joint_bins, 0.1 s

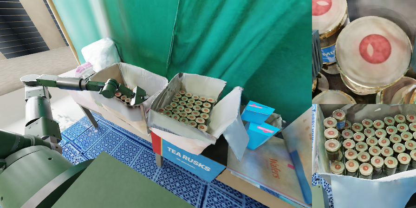R joints 45 40 -12 -99 145 56 -26, 478 -192 485, 23 80 -55, 96 -28 0, 86. L joints -17 25 25 -125 -85 32 2, 576 295 122, 42 -59 -69, -86 -49 -11, 58. Torso joints 566. Base. Head 29 40. Camera 131 30 583, 67 37 -65, 46 -89 -3

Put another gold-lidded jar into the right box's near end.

128 128 128 128 128 128 128 255 128 129 128 129 128 128 128 168 128 128 128 128 128 128
